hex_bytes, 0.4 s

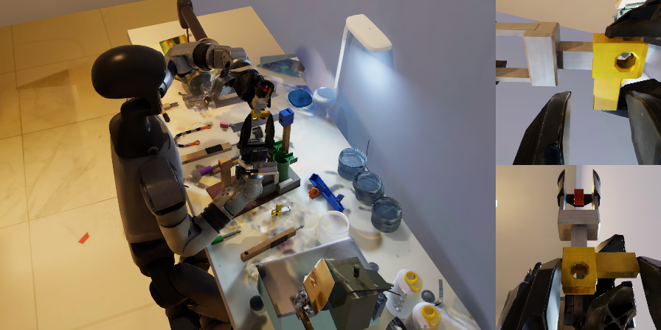R 27 719 776, 13 -93 34, 92 24 30, 43. L 38 708 794, 40 13 -91, -27 96 2, 30. Camera 1028, 0 75 67, 100 0 0

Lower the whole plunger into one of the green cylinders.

800800800800800800FFF7FB8117147D77F9804A04
